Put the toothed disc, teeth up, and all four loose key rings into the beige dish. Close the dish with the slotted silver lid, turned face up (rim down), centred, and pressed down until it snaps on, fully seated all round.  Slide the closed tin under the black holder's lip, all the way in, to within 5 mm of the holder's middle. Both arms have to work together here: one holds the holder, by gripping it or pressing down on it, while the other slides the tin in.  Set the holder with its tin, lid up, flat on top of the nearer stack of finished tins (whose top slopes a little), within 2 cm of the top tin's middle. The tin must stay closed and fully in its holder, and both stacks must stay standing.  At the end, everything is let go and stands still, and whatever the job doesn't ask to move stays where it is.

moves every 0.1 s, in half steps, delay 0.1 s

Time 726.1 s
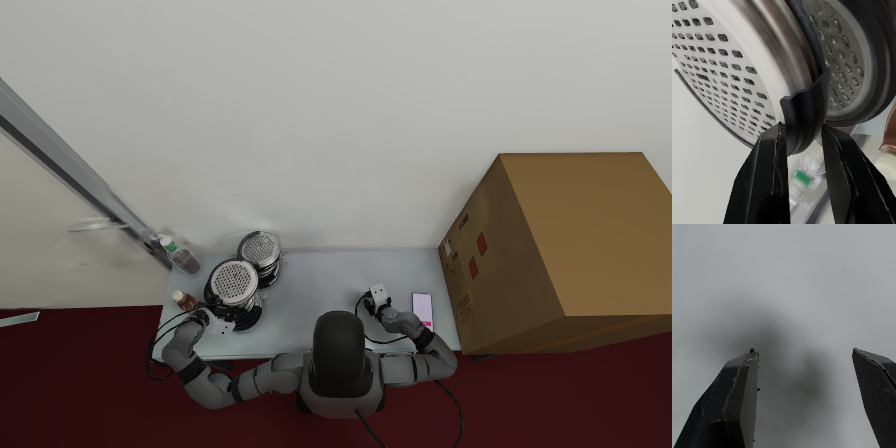C560 R536780338475572564593500537051e581745280 L412736322500572569448559438018e426725260

L468506487496484502490
L482500494500490500490
L488504494496494500490
L490508492494494500490
L492508492494496500490
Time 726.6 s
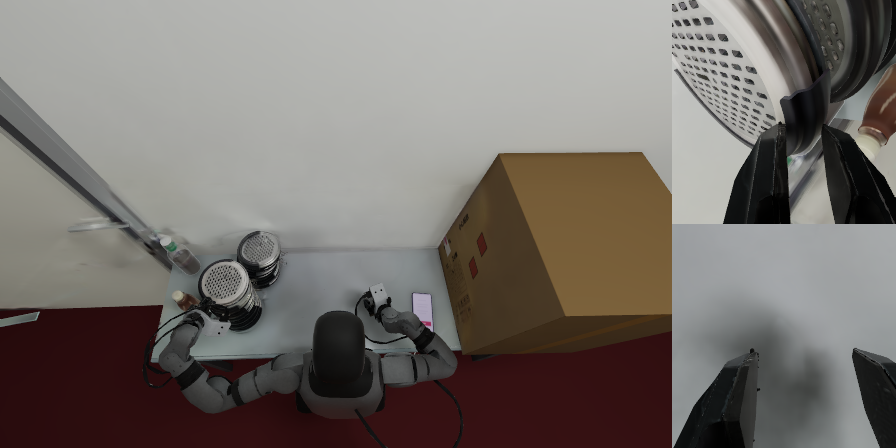C560 R536780338475572564593500537051e581745280 L407736321494572569452559434018e427724258

L492508494494496500490
L492506494
L494504496
hold
hold
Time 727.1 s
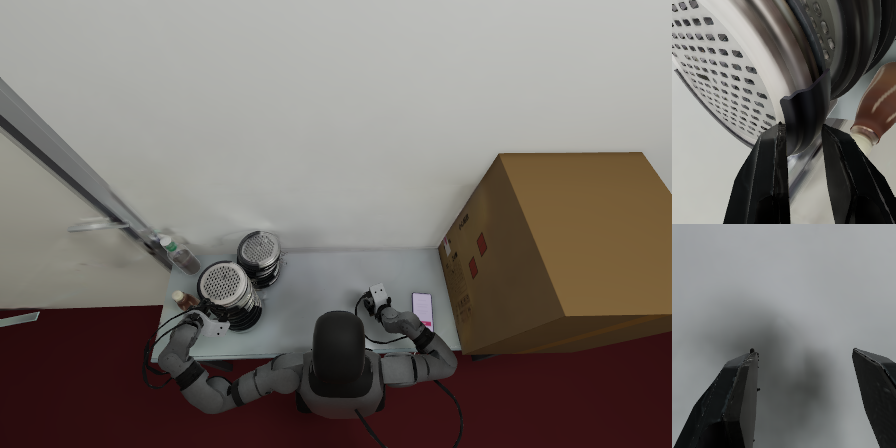C560 R536780338475572564593500537051e581745280 L406736320492573567454557432018e427724257

hold
hold
L500508500
L500516500
L502532502
L504542502
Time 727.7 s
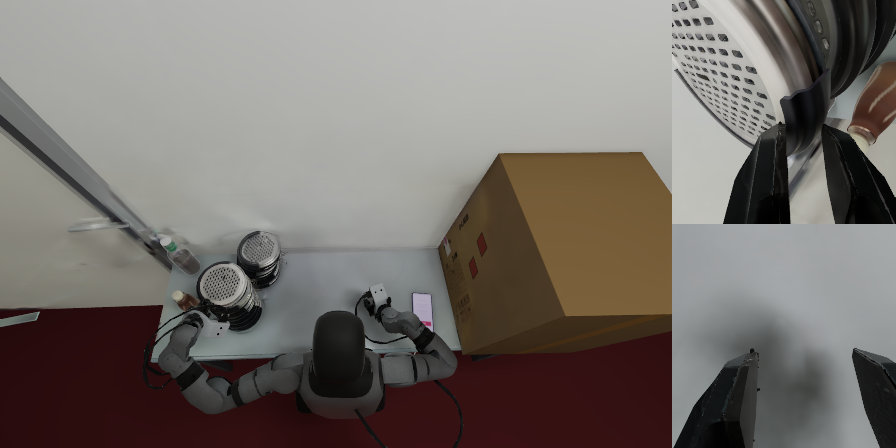C560 R536780338475572564593500537051e581745280 L406738320492574567454557432018e427725257

L504542502
L502536500
L502524502
L504516502
L504508502500502500514
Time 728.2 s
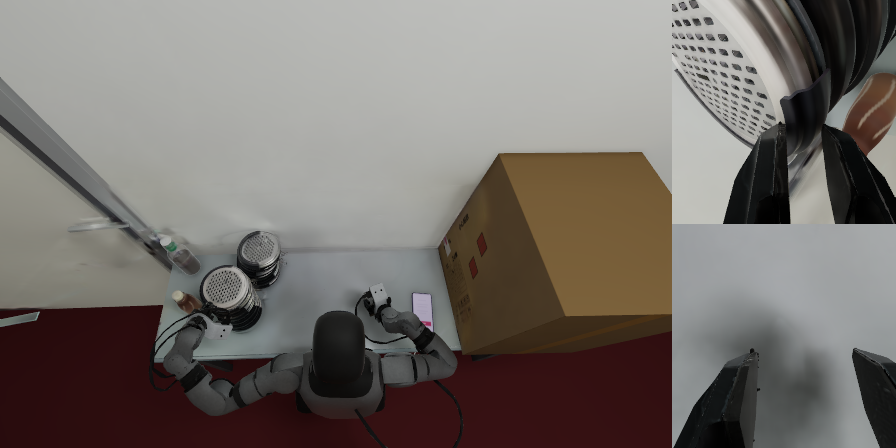C560 R536780338475572564593500537051e581745280 L406745320492574567454556431018e428729256

L504506502502502498513
L502504502500502500511
L500508498
L500510496
L502508496
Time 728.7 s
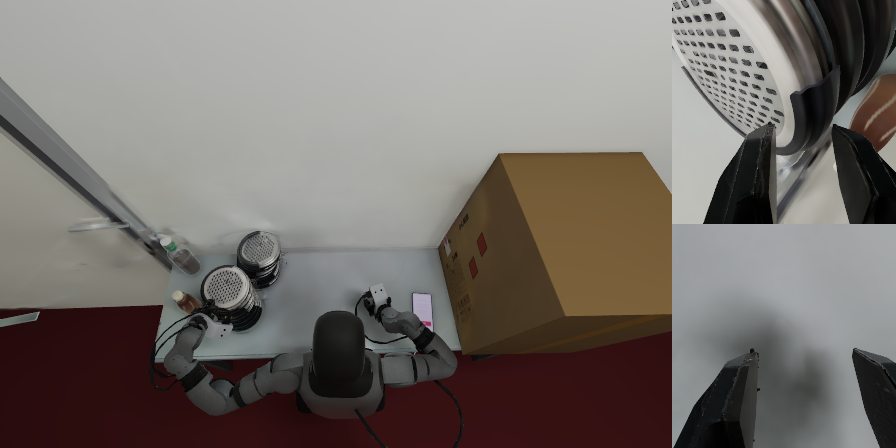C560 R536780338475572564593500537051e581745280 L406745321493573568454558433029e428729256

L502508496
L500502496500498500500
L500498496
L500484490504490500505
L500472488508486502505
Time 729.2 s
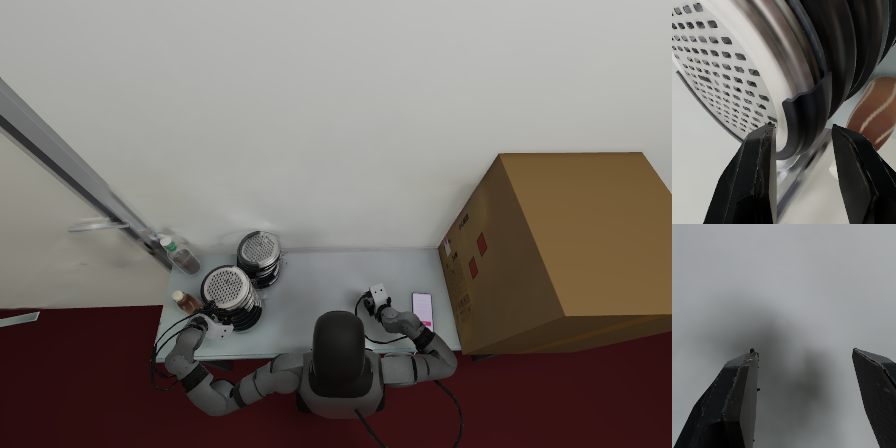C560 R536780338475572564593500537051e581745280 L406745320492573567454557432030e428730255

L503456476516478502500
L503444468520474503500
L503448466520474503500
L503454474516480504500
L502474484508488502500
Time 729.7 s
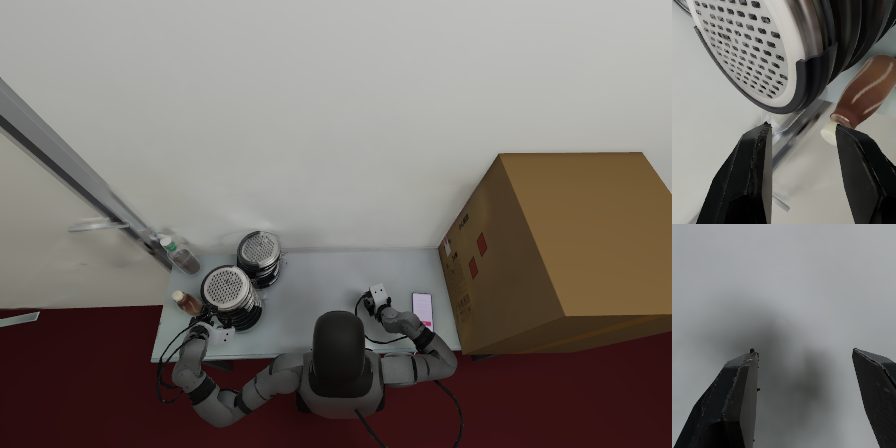C560 R536780338475572564593500537051e581745280 L407737314479565573464564432033e432733250

L502486492504494502500e506492486
L500496496e504490488
hold
hold
hold
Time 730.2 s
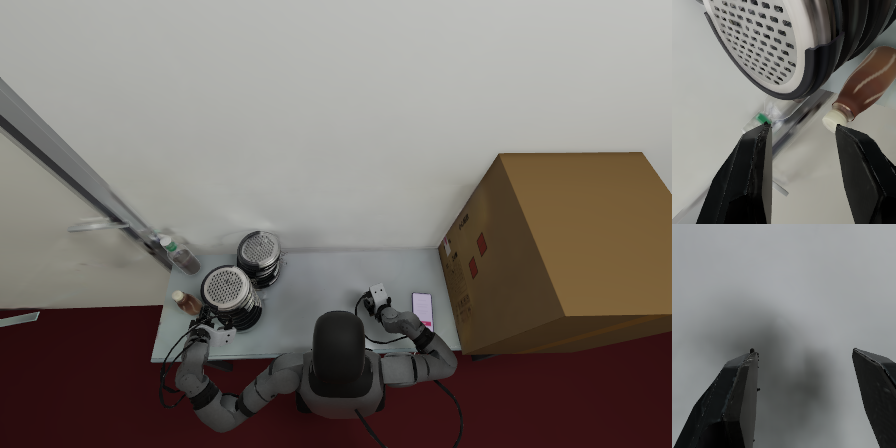C560 R536780338475572564593500537051e581745280 L407734313476563574465566433033e433733247

hold
hold
hold
hold
hold
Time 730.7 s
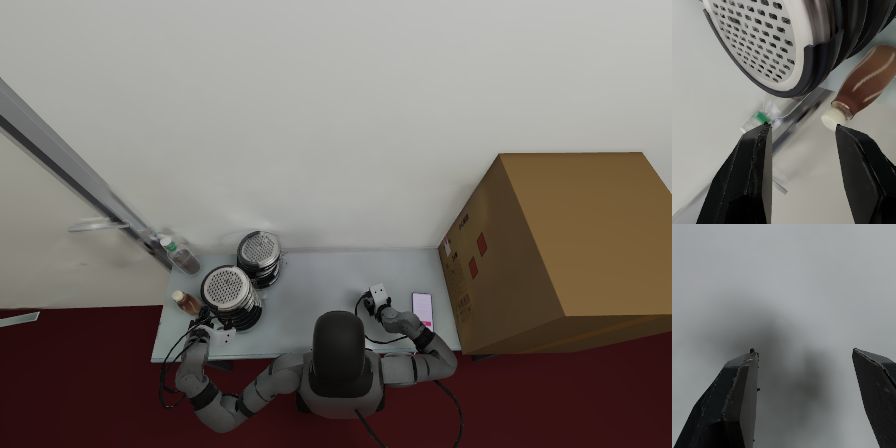C560 R536780338475572564593500537051e581745280 L407734313476563574466566433033e433733247

hold
hold
hold
hold
hold
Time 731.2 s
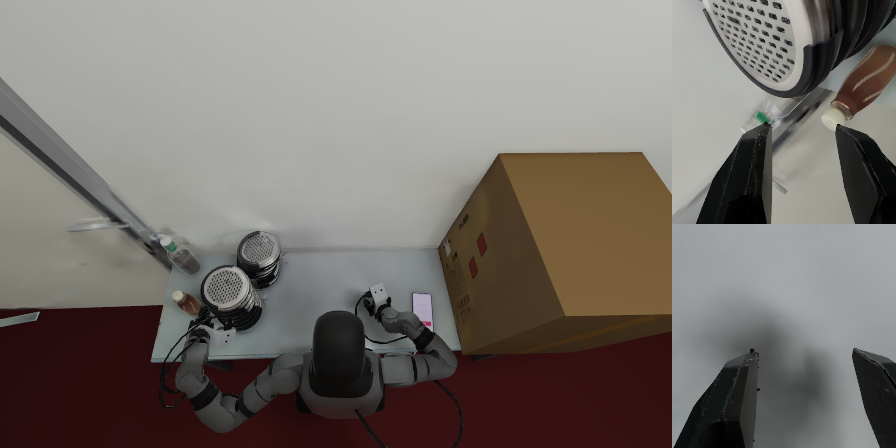C560 R536780338475572564593500537051e581745280 L407734313476563574466566433033e433733247

hold
hold
hold
hold
hold
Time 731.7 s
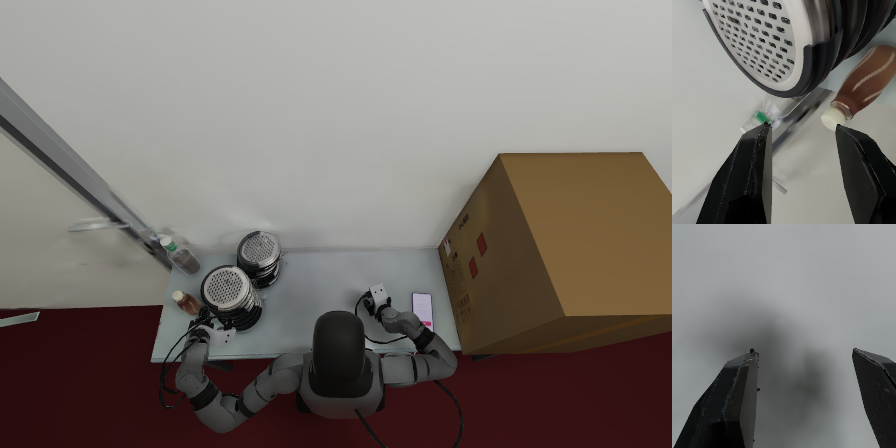C560 R536780338475572564593500537051e581745280 L407734313475563574466566433033e433733247

done
